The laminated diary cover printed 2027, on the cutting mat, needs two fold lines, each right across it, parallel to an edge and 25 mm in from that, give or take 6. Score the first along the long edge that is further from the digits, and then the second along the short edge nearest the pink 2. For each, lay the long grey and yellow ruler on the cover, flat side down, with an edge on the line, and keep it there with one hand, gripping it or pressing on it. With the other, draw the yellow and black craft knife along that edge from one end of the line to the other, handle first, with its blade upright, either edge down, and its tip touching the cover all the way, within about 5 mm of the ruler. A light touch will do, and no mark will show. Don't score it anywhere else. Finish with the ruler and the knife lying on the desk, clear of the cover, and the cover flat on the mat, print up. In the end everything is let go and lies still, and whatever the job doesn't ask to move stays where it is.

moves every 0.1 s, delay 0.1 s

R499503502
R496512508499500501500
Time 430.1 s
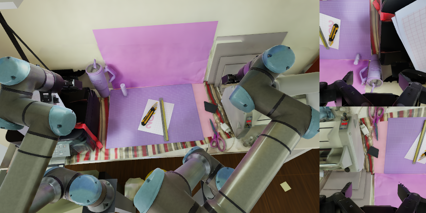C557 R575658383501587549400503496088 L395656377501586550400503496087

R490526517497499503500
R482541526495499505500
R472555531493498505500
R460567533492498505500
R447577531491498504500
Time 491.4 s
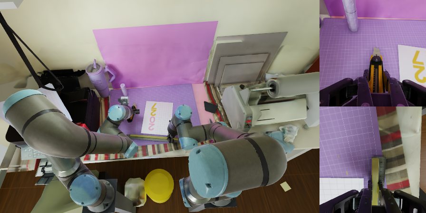C557 R502760361479598502489499401012 L445751404506582556600493499031

R499500498 L499507502516495504490
R499500498 L499507502515495503490
R499500498 L499506502513496503490
R499501498 L500506502512496502490
R499501498 L500505501509497502490
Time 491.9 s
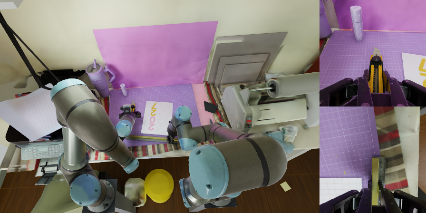C557 R502760359479598502489499401012 L444754405496565575600499507031

R499501498 L499505501507498502490
R499501498 L499504501505499502490
L499504501503499501490
L500505500
L500505500
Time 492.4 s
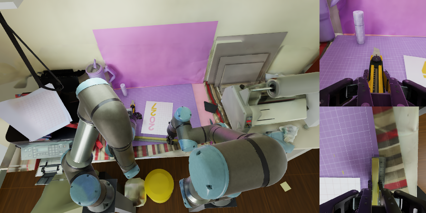C557 R502760359479598502489500401012 L444756406493560580600500509031

L500505500
L500504501
L500504501
L501503501
L500503501
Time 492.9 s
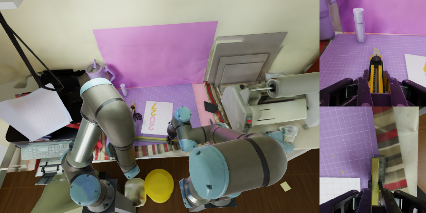C557 R502760359479598502490500401012 L444757406493560580600500509031

L500503501
L500504500
L501504500
L501503500
L500503501
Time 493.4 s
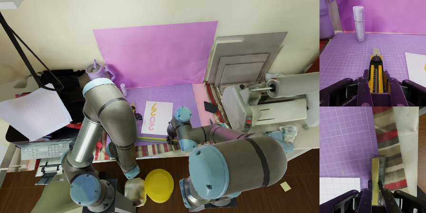C557 R502760359479598502490500401012 L444759406493560580600500509031

R500502500 L500503501
R500503500 L500504501
R500503500 L500503500
L500503500
hold
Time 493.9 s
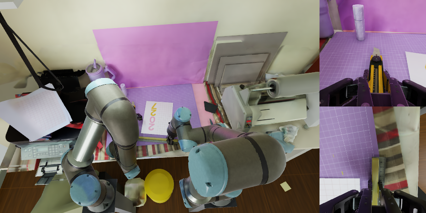C557 R502761359479598502490500401012 L444760406493560580600500509031

hold
hold
hold
R500500500500500500520 L500500500500500500520
R500500500500500500520 L500500500500500500520
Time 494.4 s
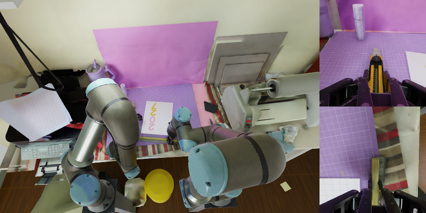C557 R502761359479598502490500401012 L444760406493560580600500509031

R500500500500500500520 L500500500500500500520
R500500500500500500511 L500500500500500500513
hold
hold
hold
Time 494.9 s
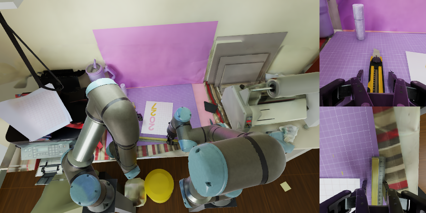C557 R502761359479598502490500401032 L444760406493560580600500509052

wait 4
R500495500500500500515 L500495500500500500515
R500490500500500500515 L500489500500500500515
R500478501500500500540 L500478500501500500527
R500470501501500500535 L500471500501500500515
R500464502501500500540 L500465500500500500520
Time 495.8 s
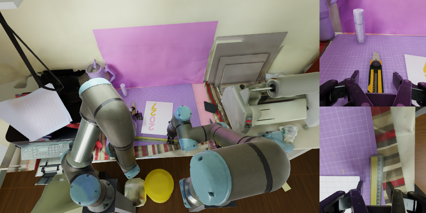C557 R502755359479598501490499401060 L444754406493559580600500509080

R500465501501500500527 L500465500500500500508
R500472502500500500515 L500472500500500500507
R500479501 L499480500
R500489501 L500491500
R500494501 L500496500
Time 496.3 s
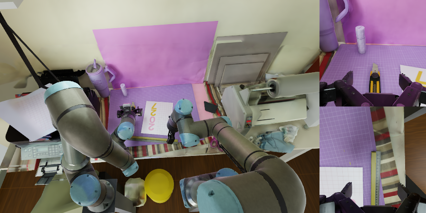C557 R502745359479598502490499401087 L444743406493559580600500509088

hold
hold
hold
hold
hold
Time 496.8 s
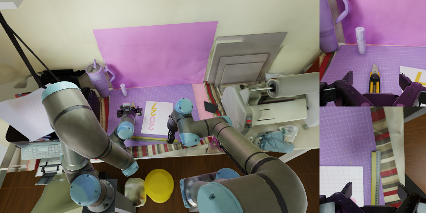C557 R502744359479598502490500401087 L444743406493559580600500509088

hold
hold
hold
hold
hold
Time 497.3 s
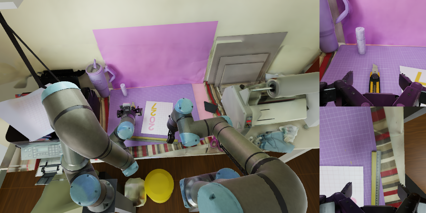C557 R502744359479598502490500401087 L444743406493559580600500509088

hold
hold
hold
hold
hold
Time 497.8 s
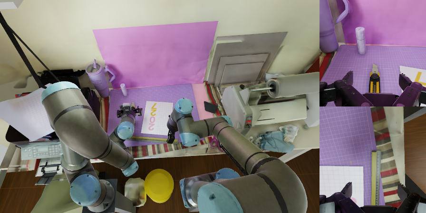C557 R502744359479598502490500401087 L444743406493559580600500509088

done
